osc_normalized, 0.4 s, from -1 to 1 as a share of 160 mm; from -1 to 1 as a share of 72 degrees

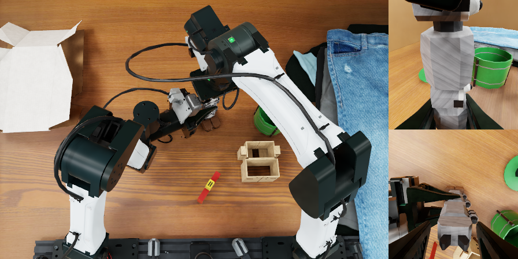R 363 -26 177, 18 8 -98, 42 -91 1, 49. L 361 -26 90, 45 -89 -9, -89 -45 0, 27. Camera 29 35 866, 32 -3 -95, -1 -100 2

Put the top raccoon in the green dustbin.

[0.002, -0.002, 0.001, 0.003, 0.001, -0.001, 0.05, 0.000, 0.000, 0.000, 0.001, -0.002, 0.000, 0.55]
